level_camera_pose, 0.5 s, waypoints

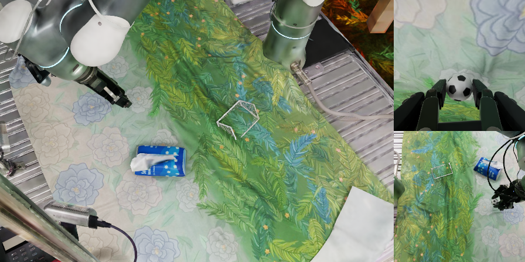R -189 959 606, 38 91 14, -61 13 78, 35. Camera 1002, 3 89 46, 100 -3 0
R453740402538591514439513578035

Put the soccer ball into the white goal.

R495732380531592523436503577000
